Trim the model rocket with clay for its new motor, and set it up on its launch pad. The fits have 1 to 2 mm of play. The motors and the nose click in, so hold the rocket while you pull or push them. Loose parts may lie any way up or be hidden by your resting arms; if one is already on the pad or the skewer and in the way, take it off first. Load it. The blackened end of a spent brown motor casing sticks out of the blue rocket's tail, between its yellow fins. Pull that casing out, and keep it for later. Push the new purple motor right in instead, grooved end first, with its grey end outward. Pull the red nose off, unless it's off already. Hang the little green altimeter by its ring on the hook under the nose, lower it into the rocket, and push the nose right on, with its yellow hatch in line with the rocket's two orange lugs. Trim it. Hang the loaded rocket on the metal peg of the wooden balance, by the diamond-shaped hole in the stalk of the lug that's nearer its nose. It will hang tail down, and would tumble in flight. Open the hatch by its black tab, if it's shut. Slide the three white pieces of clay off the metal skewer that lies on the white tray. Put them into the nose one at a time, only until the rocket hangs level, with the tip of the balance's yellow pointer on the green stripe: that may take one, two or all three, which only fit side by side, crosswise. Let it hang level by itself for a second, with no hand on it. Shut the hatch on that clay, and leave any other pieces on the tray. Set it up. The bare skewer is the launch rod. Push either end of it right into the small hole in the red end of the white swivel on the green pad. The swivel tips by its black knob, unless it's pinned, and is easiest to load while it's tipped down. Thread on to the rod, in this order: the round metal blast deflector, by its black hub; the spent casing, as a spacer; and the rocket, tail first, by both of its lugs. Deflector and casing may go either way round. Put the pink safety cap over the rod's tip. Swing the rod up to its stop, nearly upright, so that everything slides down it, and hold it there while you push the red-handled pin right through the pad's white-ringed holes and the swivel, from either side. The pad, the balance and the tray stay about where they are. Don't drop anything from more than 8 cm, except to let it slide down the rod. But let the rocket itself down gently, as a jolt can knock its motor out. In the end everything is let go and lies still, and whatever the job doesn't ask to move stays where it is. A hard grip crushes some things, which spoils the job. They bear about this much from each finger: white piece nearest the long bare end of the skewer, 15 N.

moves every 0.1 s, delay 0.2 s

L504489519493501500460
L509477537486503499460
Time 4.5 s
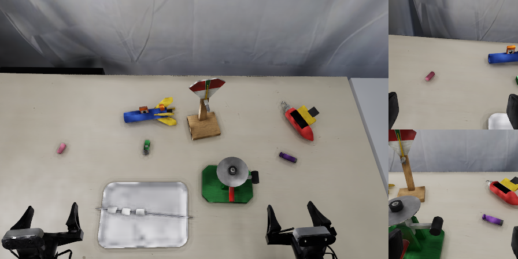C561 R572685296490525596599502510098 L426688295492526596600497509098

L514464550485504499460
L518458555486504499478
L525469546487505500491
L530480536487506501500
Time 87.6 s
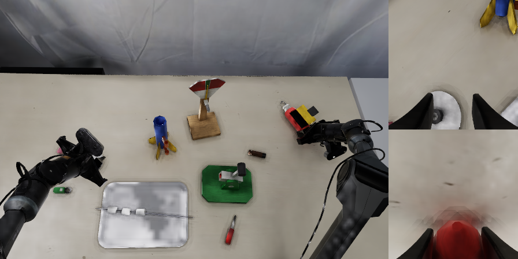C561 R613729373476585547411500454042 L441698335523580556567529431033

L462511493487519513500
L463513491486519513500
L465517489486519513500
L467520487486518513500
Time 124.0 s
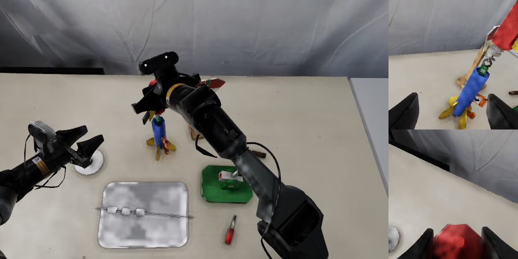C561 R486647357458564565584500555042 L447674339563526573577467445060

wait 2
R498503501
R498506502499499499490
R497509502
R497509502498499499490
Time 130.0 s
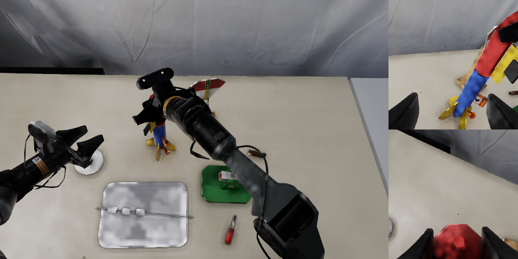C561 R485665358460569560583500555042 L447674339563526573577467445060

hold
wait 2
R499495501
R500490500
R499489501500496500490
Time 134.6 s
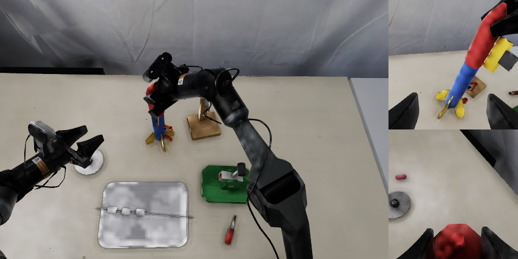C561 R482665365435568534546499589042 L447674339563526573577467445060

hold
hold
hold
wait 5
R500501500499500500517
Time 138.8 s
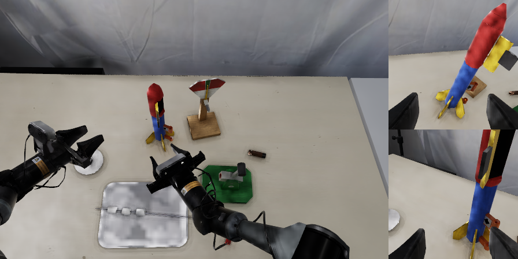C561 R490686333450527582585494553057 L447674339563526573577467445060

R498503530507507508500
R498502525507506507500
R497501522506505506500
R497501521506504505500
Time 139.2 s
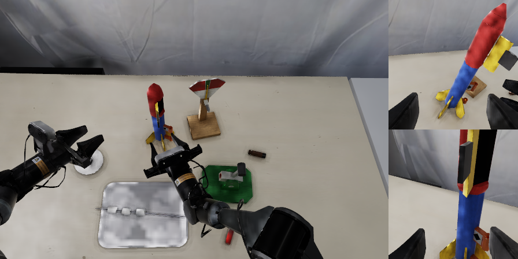C561 R489690344458517589590496544057 L447674339563526573577467445060

R498500518505503505500
R499500515504503504500
R498499512503502504500
R498499510503502503500
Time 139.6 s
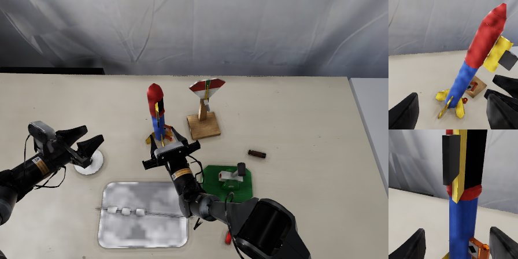C561 R489692350462511592592498539057 L447674339563526573577467445060

R499499509503502503500
R499499509502502503500
R500499510502502504500
R500499508502502503500
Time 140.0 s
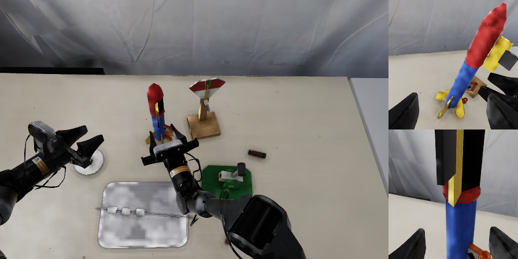C561 R488692353463508593593498537057 L447674339563526573577467445060

R501498505501501503500
R500497502
R500497502
R500497501
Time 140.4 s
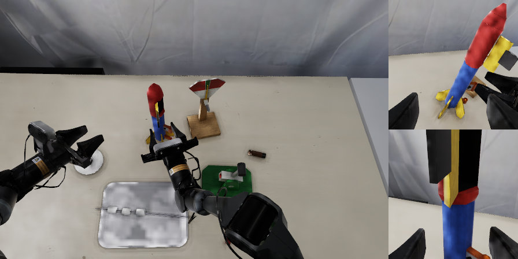C561 R488693355464507593593499536057 L447674339563526573577467445060

R500497501
R500497501
R499497501
R499498501
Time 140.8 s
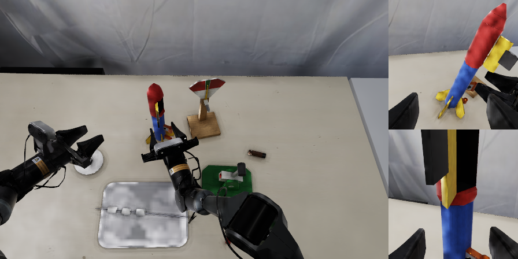C561 R489693355465506593594500535057 L447674339563526573577467445060

hold
hold
hold
R497501508
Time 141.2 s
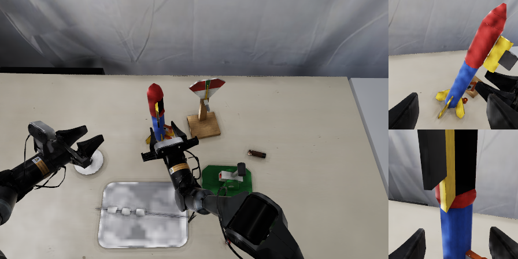C561 R489692355465506593594501535057 L447674339563526573577467445060

R494503515
R494504518
R494508516
R494508512498499498500
R495508510498499498500
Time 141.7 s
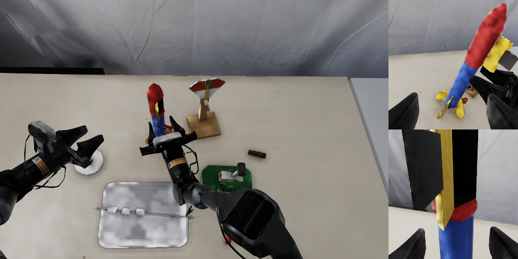C561 R487691360465503594594502535057 L447674339563526573577467445060

R495507508498499498500
R495506508498499498500
R495506508498499497500
R495507508498499497500
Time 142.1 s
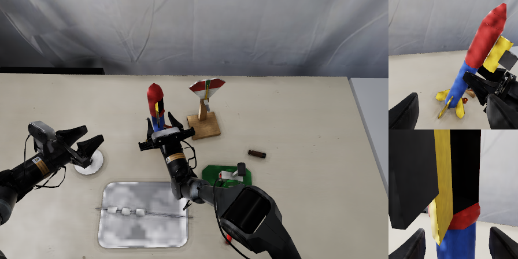C561 R486692364465503594594503535057 L447674339563526573577467445060

R496507505498499497500
R497507502498499498500
R498506500498499498500
R499505499
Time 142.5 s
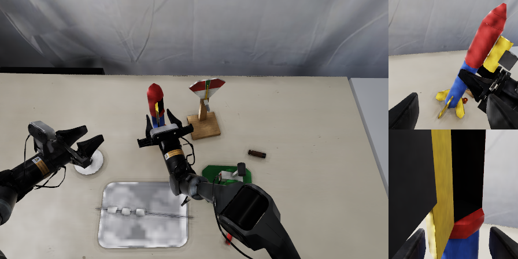C561 R485692366465504594594502535057 L447674339563526573577467445060

R499506499
R499506499499499498460
R499505500499499498460
R499504500499499498460
R500503500499500499465
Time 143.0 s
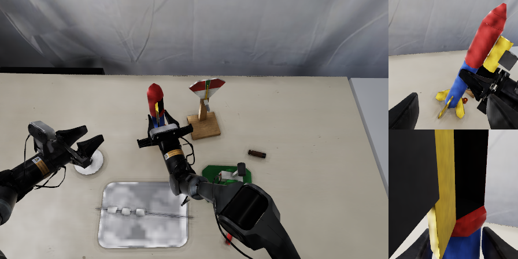C561 R485693366464504593593502536036 L447674339563526573577467445060

R500503500499500499465
R500503499499500499465
R500503499
R500503499
R500502500
R500502500
R500502500
R500502499
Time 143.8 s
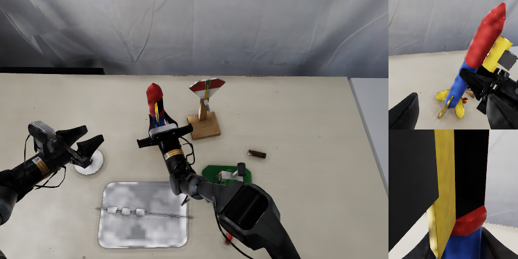C561 R484693366464504593593501536036 L447674339563526573577467445060

R500502499
R501502500
R500502499
R500502499
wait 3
R500488499500499499490
R499475498
R494470492499493496490
R489466488500489495490
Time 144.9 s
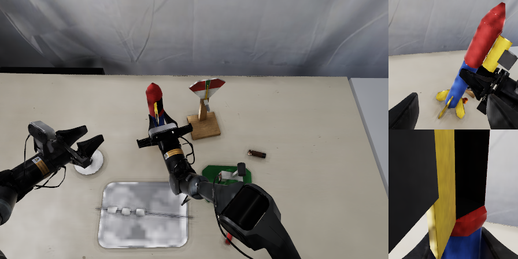C561 R484693365463508593593499537036 L447674339563526573577467445060

R487463483501485492490
R487463481503483490490
R491466478503483488490
R494468477504484488490
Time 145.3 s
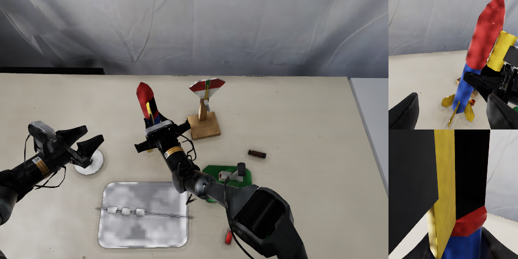C561 R480689359451520585586492551036 L447674339563526573577467445060

R499472478504485486490
R502475479505486486490
R506480483505487484490
R508484486506488484490
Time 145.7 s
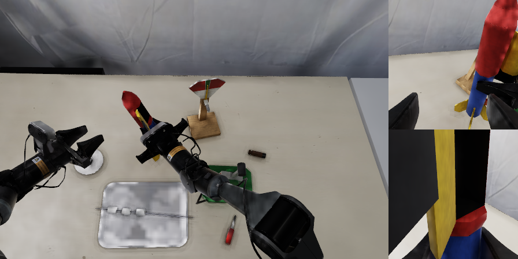C561 R480686350441532574571478567036 L447674339563526573577467445060

R510489490506489483490
R510493493506490483490
R511497498507491482490
R511500501507492482490
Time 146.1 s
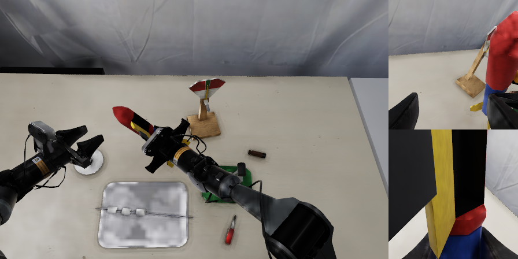C561 R483688345440547565554463576036 L447674339563526573577467445060

R513501506507493482490
R513501510507493482490
R514500515508494482490
R515501518509494482490
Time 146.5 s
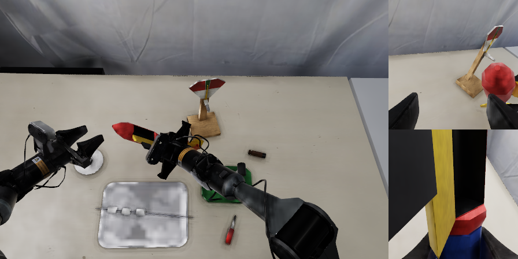C561 R490696344448561560536451580036 L447674339563526573577467445060

R518501520510496482490
R519501522509497482490
R521498523509497482490
R522496523509497482490
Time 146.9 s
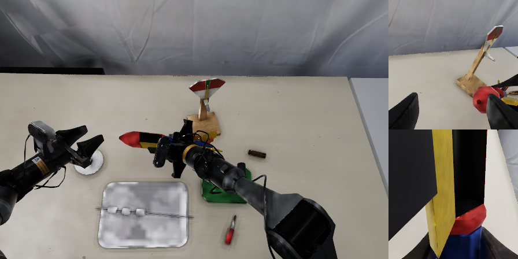C561 R498702347462570561515440579036 L447674339563526573577467445060

R523494524509497482490
R523493525510497482490
R514490520508498489490
R511488520507498491490
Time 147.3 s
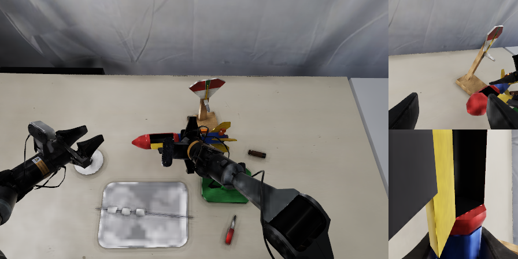C561 R508706353478574564497434575036 L447674339563526573577467445060

R508486520507499493490
R508486521507498493490
R505486517507498495490
R499486517506498498490
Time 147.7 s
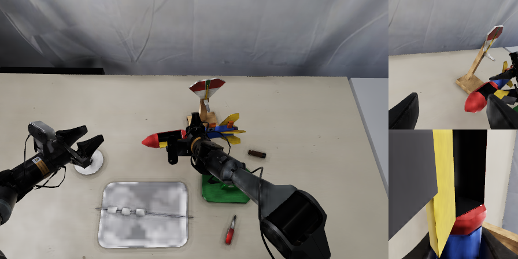C561 R513706357488574566488433573036 L447674339563526573577467445060

R495485518505499501490
R493485518505499502490
R493485517504499503490
R493486516504499503490
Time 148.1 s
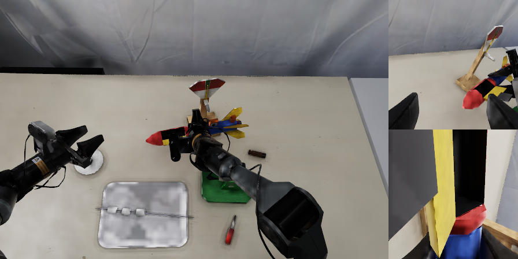C561 R515706360491573568484432571036 L447674339563526573577467445060

R492486517504499503490
R493486515504499504490
R493486512504499504490
R493486510504499504490
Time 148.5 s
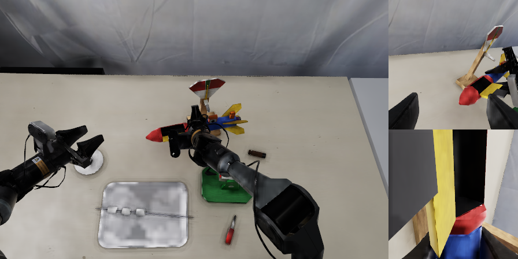C561 R514706363492573568483432571036 L447674339563526573577467445060

R493486509504499504490
R493486508504499504490
R493486508504499504490
R494488506503499504490
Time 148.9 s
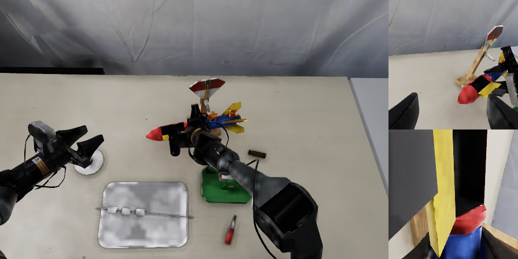C561 R514706364492573568483432571036 L447674339563526573577467445060

R494491504502499503490
R495493503502499502490
R496495501
R498497500
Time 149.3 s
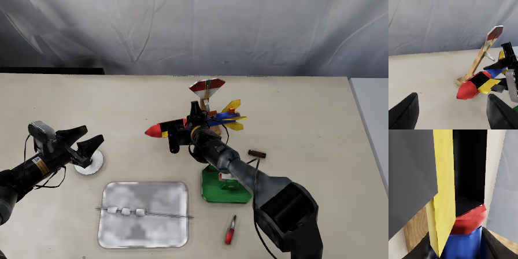C561 R513704365490571570484430570036 L447674339563526573577467445060

R499498500
hold
hold
hold
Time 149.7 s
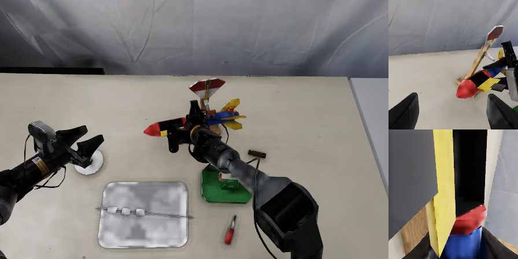C561 R513703365489571570485429569036 L447674339563526573577467445060

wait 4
R498500503
R496500506500500501490
R496501505
R498504503
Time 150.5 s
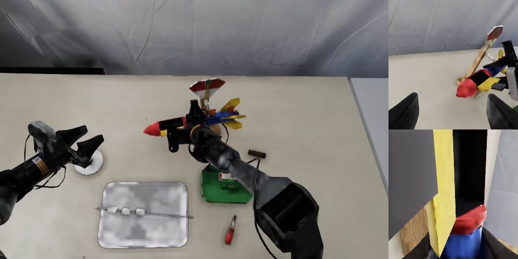C561 R512702366489570571485428568036 L447674339563526573577467445060

R499505505
R499504507
R499504509
R499503510
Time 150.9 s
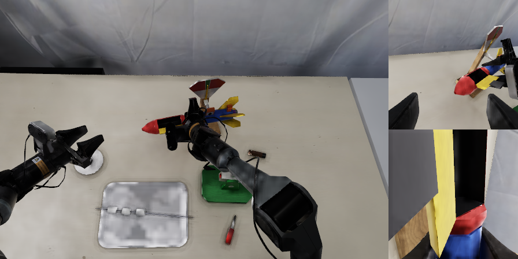C561 R511702367488570571486428568036 L447674339563526573577467445060

R499502511
R499501511
R499501508
R499501507
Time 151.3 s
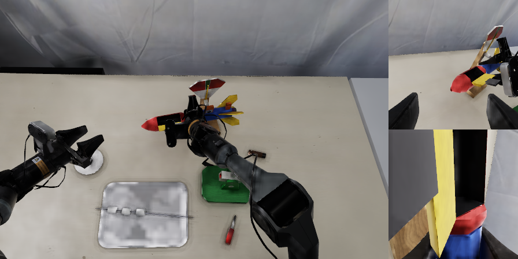C561 R511703370488570570486429569036 L447674339563526573577467445060

R499501508
R499501507
R500501505
R500501503
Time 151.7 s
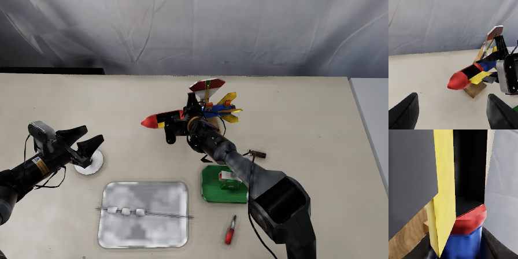C561 R510703372488570570486429569036 L447674339563526573577467445060

R500501502
R500501502
R500501502
hold
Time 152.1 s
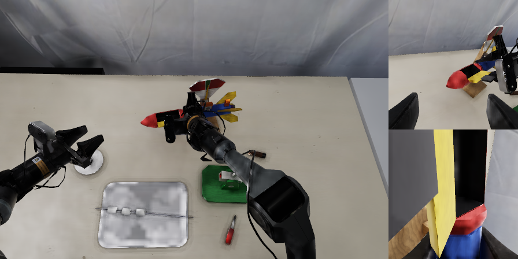C561 R510703373488570570486429569036 L447674339563526573577467445060

hold
hold
hold
R501500500500500500514 L509505503501499507464
